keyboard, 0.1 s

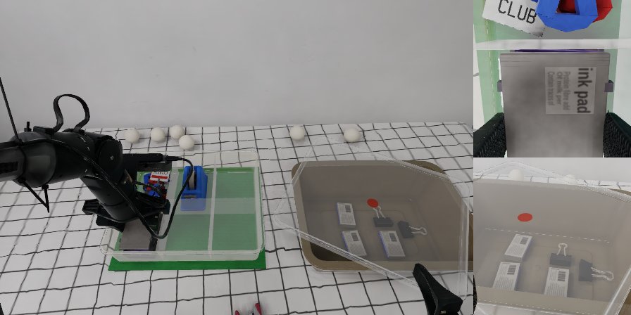R 293 401 163, -10 33 94, 99 -3 12, 100. L -201 495 297, 0 99 11, 100 0 -1, 56. Camera 546, -2 73 69, 100 3 0

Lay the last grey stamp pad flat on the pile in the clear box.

L> r1 z12
